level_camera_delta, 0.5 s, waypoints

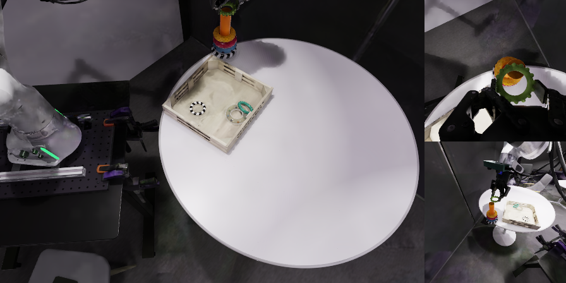R 51 602 816, -12 93 35, 95 0 32, 67. Camera 826, 0 89 45, 100 0 0

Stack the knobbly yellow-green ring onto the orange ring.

R501505521501487501482
